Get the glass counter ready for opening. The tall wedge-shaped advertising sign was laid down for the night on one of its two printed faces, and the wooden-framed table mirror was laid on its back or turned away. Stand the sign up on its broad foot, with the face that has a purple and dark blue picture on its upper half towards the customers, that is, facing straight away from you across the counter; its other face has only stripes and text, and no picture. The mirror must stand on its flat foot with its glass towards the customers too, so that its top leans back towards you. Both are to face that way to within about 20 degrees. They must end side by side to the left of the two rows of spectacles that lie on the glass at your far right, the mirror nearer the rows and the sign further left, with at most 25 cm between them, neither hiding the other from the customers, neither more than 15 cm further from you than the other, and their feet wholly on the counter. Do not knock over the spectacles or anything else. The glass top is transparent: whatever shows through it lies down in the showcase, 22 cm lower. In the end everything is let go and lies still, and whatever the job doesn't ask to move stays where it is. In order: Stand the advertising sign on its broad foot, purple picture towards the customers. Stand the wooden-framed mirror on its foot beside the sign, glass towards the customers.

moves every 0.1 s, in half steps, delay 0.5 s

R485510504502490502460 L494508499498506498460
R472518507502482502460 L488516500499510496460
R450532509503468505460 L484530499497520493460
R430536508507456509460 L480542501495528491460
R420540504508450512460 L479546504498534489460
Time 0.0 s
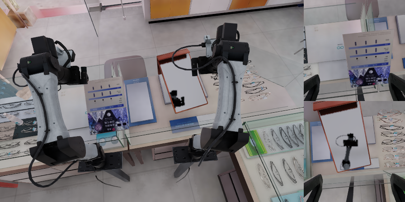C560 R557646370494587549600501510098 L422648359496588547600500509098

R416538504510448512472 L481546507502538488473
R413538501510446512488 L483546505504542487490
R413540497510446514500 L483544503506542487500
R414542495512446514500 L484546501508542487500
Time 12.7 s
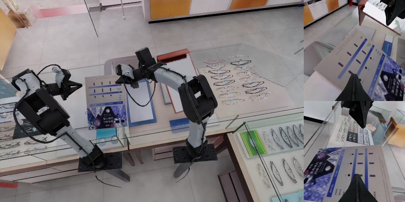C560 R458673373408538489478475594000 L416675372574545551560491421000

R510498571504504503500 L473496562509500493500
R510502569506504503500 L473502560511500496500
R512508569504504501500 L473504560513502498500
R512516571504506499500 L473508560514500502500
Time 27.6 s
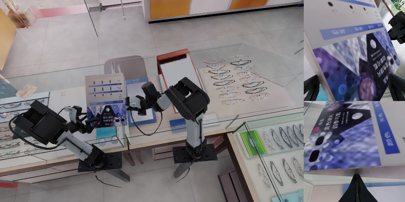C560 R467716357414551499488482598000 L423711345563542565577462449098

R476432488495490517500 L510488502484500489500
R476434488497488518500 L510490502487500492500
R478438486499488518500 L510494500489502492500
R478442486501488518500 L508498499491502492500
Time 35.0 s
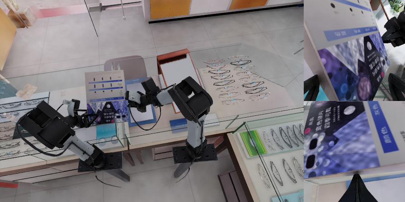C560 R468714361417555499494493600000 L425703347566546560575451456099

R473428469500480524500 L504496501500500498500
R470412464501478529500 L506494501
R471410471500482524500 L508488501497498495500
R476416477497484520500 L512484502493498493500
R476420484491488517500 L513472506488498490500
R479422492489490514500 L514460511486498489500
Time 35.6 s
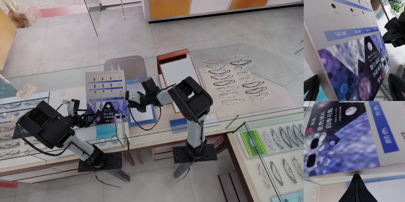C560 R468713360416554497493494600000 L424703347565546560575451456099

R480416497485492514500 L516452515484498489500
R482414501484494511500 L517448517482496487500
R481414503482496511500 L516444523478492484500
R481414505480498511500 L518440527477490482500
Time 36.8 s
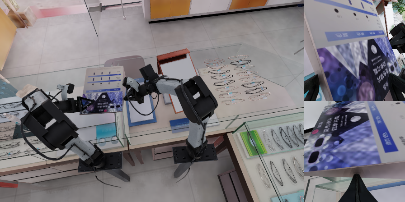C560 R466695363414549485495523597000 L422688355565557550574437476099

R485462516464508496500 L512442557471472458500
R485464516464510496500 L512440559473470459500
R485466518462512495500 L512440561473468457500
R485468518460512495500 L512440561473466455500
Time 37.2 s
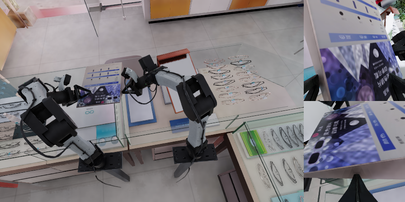C560 R464686368413546482500536593000 L420681362565560547570429493099

R487472518460514495500 L509442563474466453500
R488476520461514493500 L507442564474464451500
R488480520459516491500 L505444564476464451500
R488482524459516491500 L505444564476464449500
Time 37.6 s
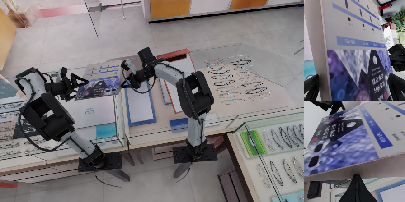C560 R464680373413546481508550586000 L418676369565561546562423515099

R489488527459518491500 L503448563476464449500
R489492529459518491500 L503450565476466449500
R489496527459518491500 L503456563476466449500
R489500527461518491500 L501460563476466449500
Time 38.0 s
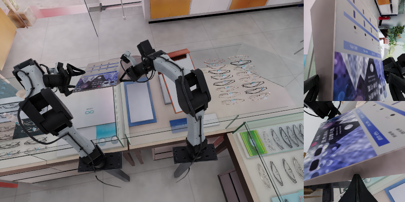C560 R463674378413545481517564575000 L416672377565560547547420537099

R489502527461520489500 L500466561476466451500
R489506527459520489500 L497468562476468451500
R489510529459520489500 L497472562476468451500
R488514532459522489500 L495476564476468453500
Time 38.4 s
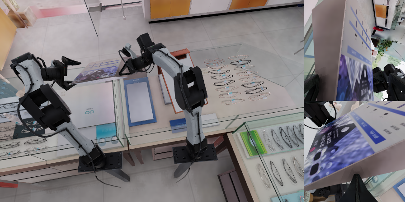C560 R462671385413546483527574561000 L412669385565557550526421556099

R490520535461522489500 L493482562476468453500
R490526535460522487500 L492488559476470453500
R491532537459524489500 L492496557474470453500
R491536541461524489500 L490500559474470453500
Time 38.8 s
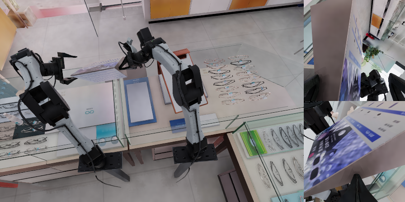C560 R462668392412545485535582545000 L409667393565553554500429570099

R492542545461526489500 L488504557474470453500
R491544549463526490500 L486508554473470455500
R492540533471518491500 L493502539482480466500
R494538532475516492500 L494504535483482469500
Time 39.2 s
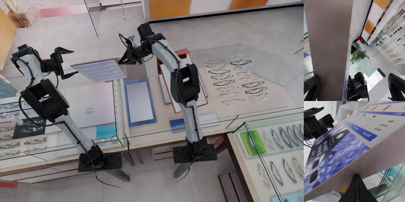C560 R461667399411545488540587527000 L405668402565549558476441577098

R504532537479518494500 L474504534490480478500
R513530541481520493500 L455506527491478484500
R519532542481520493500 L454512518488478486500
R521532542483520491500 L454516518490480490500
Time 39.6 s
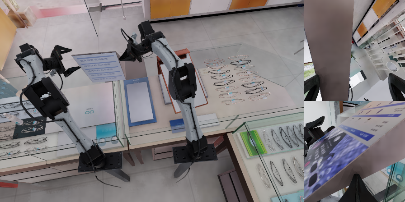C560 R460669406411544491543590508000 L403671409566543562454458578098

R521532540487518492500 L455516514491480492500
R522530538489518492500 L457518513491482492500
R523532541489518492500 L460522509491482492500
R525532541489518492500 L460526509491484492500
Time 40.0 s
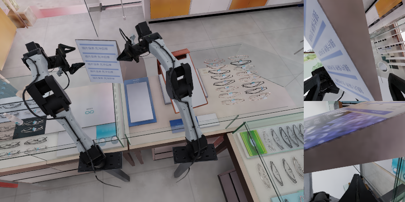C560 R457671408410542490543590499000 L406672415568538562445471578098

R527536543489518492500 L460528509491484492500
R530534540492516490500 L460522507494486497500
R530530538493516491500 L465518502496488499500
R533528534495514491500 L465514500498490502500
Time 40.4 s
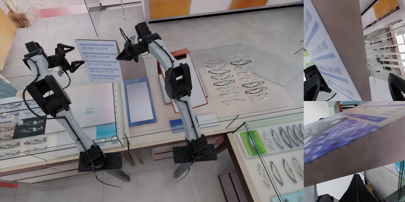C560 R456672410409541491542590493000 L404672418567537565440476576098

R533530532496514489500 L465514500499490504500
R533528532496514489500 L465512500499490504500
R533528534496514489500 L465512500499492504500
R533530532496514489500 L466512498501492504500
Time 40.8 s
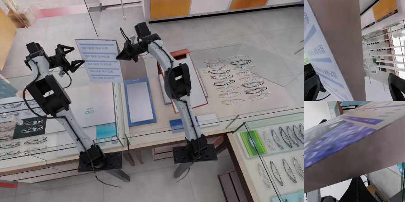C560 R455673412409541491541590489000 L403674419567536566436482575098

R533532532496514489500 L465512500501492506500
R533532532496514489500 L465510500501492506500
R533532532496514489500 L465510500501492506500
R533532532496514489500 L465510500501492506500
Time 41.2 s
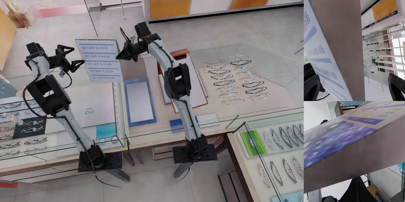C560 R455672412409541492541590489000 L403674419567536566435483575098

R533532532496514489500 L465510500501492506500
R533532532496514489500 L465508500501492506500
R530530528498512489500 L469508501501492506500
R519524520497508491500 L474504499503494507500
R507516507499504496500 L474504499503494507500
R500508502 L474504498501494506500
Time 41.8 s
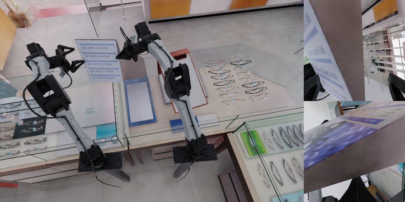C560 R455672412409541492541590488000 L403675419567535565435484575098

L476504498501494506500
L474504498501494506500
L474504498501494506500
L476504500501494506500
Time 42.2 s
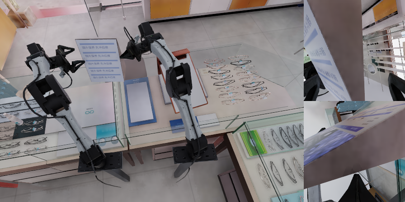C560 R459676416410544495544588484000 L403675419567535566435484575098

R500504498 L474504499501492506500
R501504496 L474504498501492506500
L476504498499494506500
R499496496 L476506496499494504500
R498492498 L476504496499494504500
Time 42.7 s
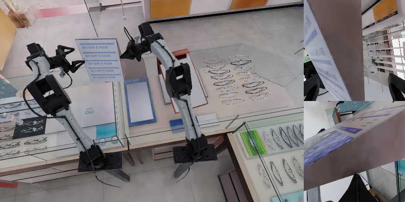C560 R459676417410544496544589484000 L403675419567535566435484575098

R498492498 L476502498501494506500
R498492498 L476502498501494506500
R513490494 L461502489501494506486
R528488491 L449502479501494506486
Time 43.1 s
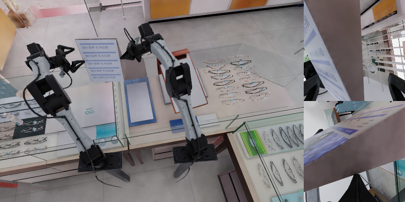C560 R459677417410544496544588484000 L403675420566535566435483574098

R548476480 L430496461503494507494
R564446471510498504500 L416486449508494510500
R547424474515498507500 L431480464514496513500
R541420473520496501500 L443476456518498515500
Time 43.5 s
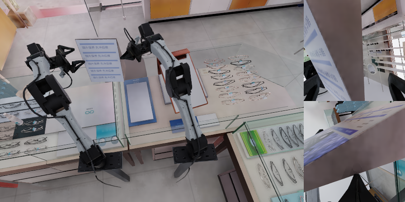C560 R459678417411544496545588483000 L403676419567536565435484575094

R540434468521496496500 L453476441514500511500
R544448471520498491500 L455474433512500510500
R561448474525500484500 L454468429516500515500
R574446470530502479500 L462464426519500518500
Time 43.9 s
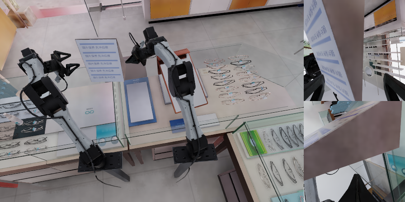C560 R467682415412547495547585478000 L396677413566538565433490574085

R563448476529500483500 L471462444521500520500
R565448475532500481500 L480464464545516544500
R570454470528498477500 L489462480567530571500
R562462472524498480500 L490464488567530571500
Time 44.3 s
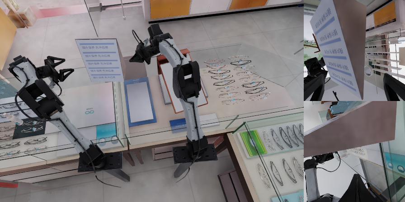C560 R473676410414551497551584481000 L391677403566537565433493573085

R567458477528498479500 L490466488575534580500
R572460470528498477500 L490466488584540588500
R562464472524498480500 L490466488574534578500
R566458471526498478500 L490464490579536583500
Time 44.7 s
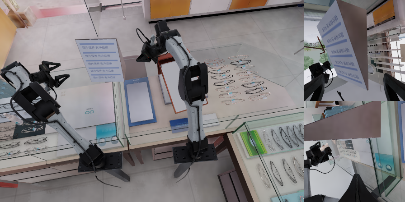C560 R483672406420560503559580488000 L388677396566537565437481575085

R573460466525498476500 L490466490586540590500
R564466469522498477500 L490466488576534578500
R566464469524498478500 L490466488579536583500
R571466464525498476500 L490466488586540590500
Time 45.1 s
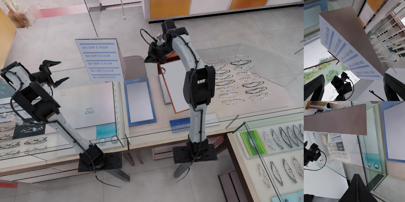C560 R494669402428568508568573493000 L388677396566537565464439571085

R562470468520498479500 L490466488575534580500
R567466467523498476500 L490466488579538585500
R572468462521498473500 L490466488586540590500
R563472466518498477500 L488464490575534580500
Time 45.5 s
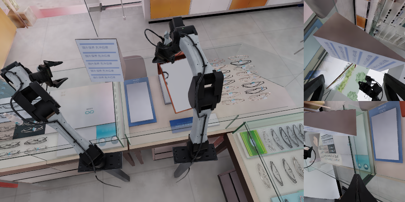C560 R504665398436575515576565499000 L388678396566537565501412548085

R567468465521498475500 L488466490581536585500
R572470460519498473500 L490466488586540590500
R563474464516498476500 L490466488575534580500
R565470465519498475500 L504464489560526561500
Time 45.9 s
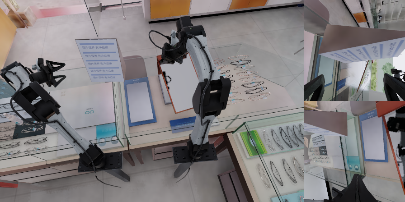C560 R514662394444580521582556503000 L388678396566537566539409512085

R570472457519496473500 L517462487547518545500
R561476462514498476500 L518460489535512532500
R564472460517498474500 L532458489535514531500
R568472457517498471500 L552460491539516531500
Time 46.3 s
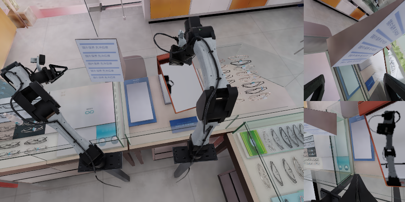C560 R524659389454585527589546506000 L388678396566537566567431472085

R560476460515498474500 L550462492534516526500
R562472456515498472500 L557460490534516524500
R567474453515498470500 L557464488540516527500
R560480460513498474500 L549468488534514524500
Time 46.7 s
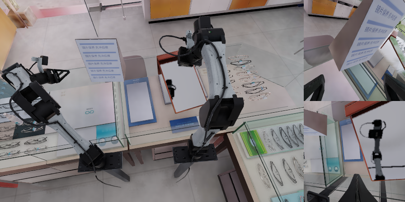C560 R534655384464587534593535508000 L389678394565536567574451454085

R556478459513498474500 L557466488536516525500
R556478457511498473500 L565470489542518528500
R552480458508498475500 L577472487544522528500
R545480463508498475500 L581472488544524528500
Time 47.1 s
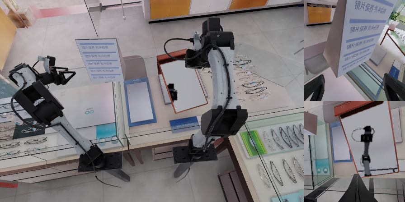C560 R544652379475588540597523509000 L398677394567534566574466442085

R527488472505496483500 L577476489546524528500
R516494480502496488500 L575480489546522528500
R507498485501498494500 L575482491546522526500
R504498487 L577484489544522526500
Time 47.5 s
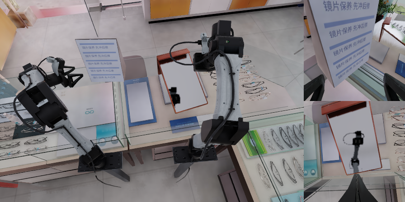C560 R553649374486588546599511509000 L408677393570531564571485431085

R502496486 L577486489545522524500
R502494486 L575488489543522524500
R502494486 L573490490543522524500
R502494488 L572492492545522524500
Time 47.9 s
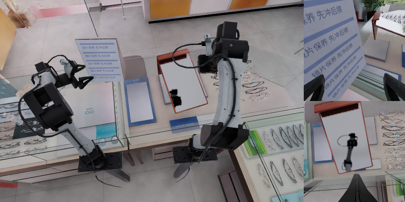C560 R557647372492587548599503510000 L421677393575527561561509421085

R502494488 L574494493545520524500
R502494488 L574496493543520524500
R502492488 L572498494541518523500
R502494488 L569500498545516524500
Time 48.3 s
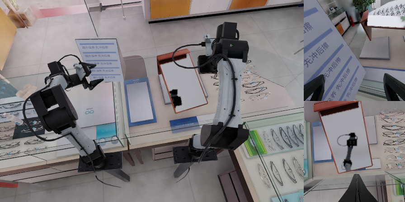C560 R557647372492587548599503510000 L435679393580524556547533418085

R502494488 L571502502545514524500
R502494488 L570506504545512524500
R502492488 L570512508543508524500
R502492488 L569520512543506522500
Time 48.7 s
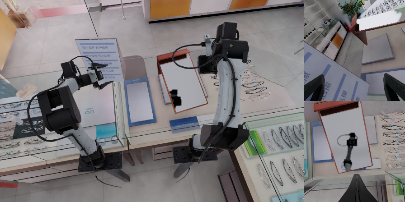C560 R557647371492587548599503510000 L448680393585521549531555423085

R502494490 L542520513526500517500
R501496492 L542530515524498514500
R501496492 L550528519534498516500
R501496492 L540526513524498512500
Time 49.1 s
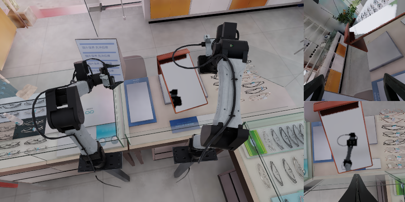C560 R557647371492587548599503510000 L463681394589518543515576437085

R501496492 L544530514524498512500
R501496492 L548526518536496514500
R501498494 L538522515529496511500
L538530515529494511500
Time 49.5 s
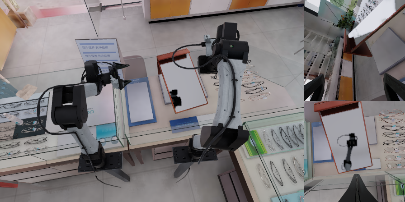C560 R557647371492587548599503510000 L474683395590516541506588453085

L539526521537494510500
L551534521543494512500
L551538523545494512500
L542532526545490510500
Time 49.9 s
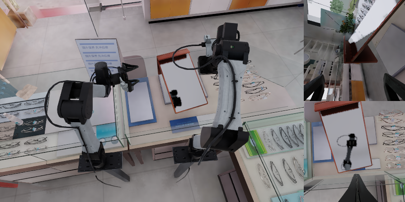C560 R557646370493587549599502511000 L484686396591514538499595468085

L534522528543490508500
L523510530538488505500
L517500531536488504500
L513494531534488502500
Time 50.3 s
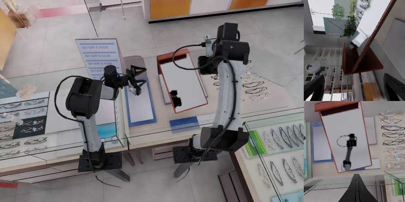C560 R557646370493587549599502511000 L494691397592510537495599487085

L511492530530490501500
L507494528526490501500
L503488527520490501500
L504486525520490499500
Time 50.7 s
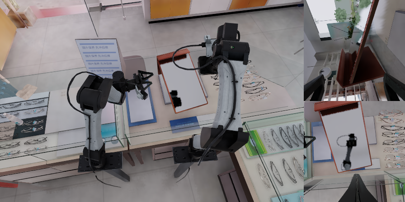C560 R557646370493587549599502511000 L501698397593506537492599506085

L506486525522490500500
L506492523522490500500
L504490523520490499500
L498484524516490499500
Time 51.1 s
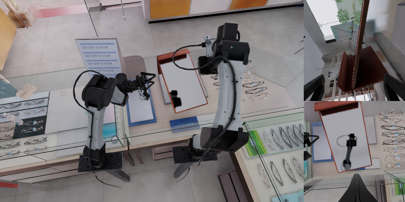C560 R557646370493587549599502511000 L505700398593502538491598517085

L494480523513488498500
L492480523511488498500
L492480523511490498500
L494480521511490498500
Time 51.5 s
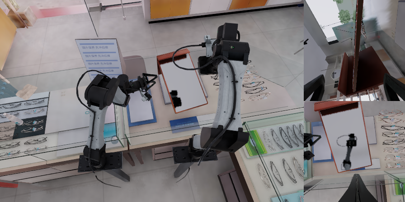C560 R557646370493587549599502511000 L507701398593500537490597523085

L494480521511490498500
L492480521511490498500
L492480521511490498500
L492480521509490497500
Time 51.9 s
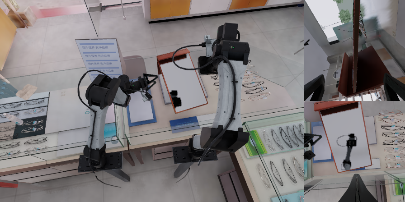C560 R557646370493587549599502511000 L507701398593500538490596525085

L492482521509490497500
L492482521509490497500
L492482521509490497500
L492482521511490498500
L492482521509490497500
L495486517506492499500
L495486515506494499500
L495486515506494499500
L495486515506494499500
L493488515506494499500
L496488513504494499500
